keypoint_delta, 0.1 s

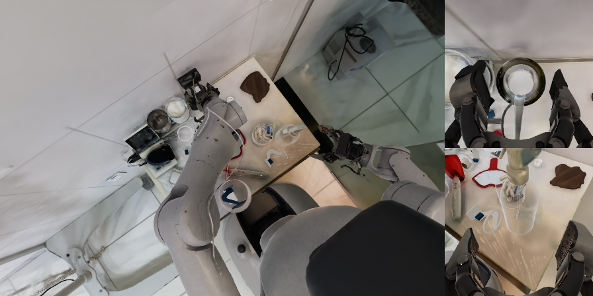R 317 862 124, -89 31 33, 35 0 94, 101. L -88 870 303, -40 70 59, 82 -1 57, 74. Camera 995, 0 99 11, 100 0 0

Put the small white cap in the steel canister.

R500500500502500504498500496 L504493493504500502497500497
